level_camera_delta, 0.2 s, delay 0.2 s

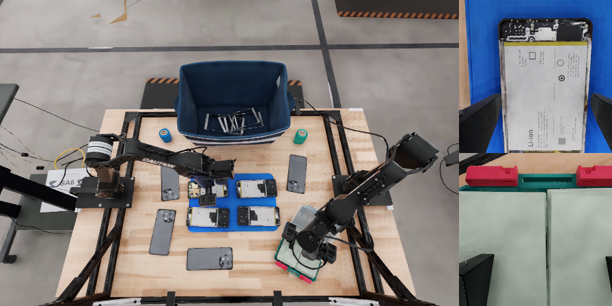R 240 894 26, -25 84 -49, -88 1 47, 66. L -77 902 267, 18 98 0, 4 -1 -100, 69. Camera 928, -1 91 42, 100 1 0

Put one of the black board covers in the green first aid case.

R501515500500500500510 L501508500500501500498
